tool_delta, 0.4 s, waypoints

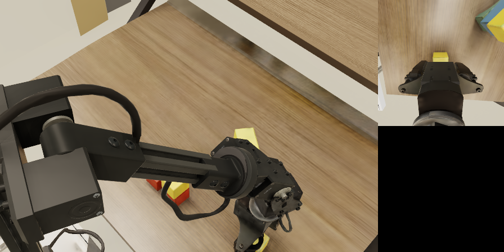R 96 554 215, 2 100 0, 65 -1 76, 49. Camera 592, 0 81 59, 100 0 0

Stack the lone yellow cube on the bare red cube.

R501500519502502500497
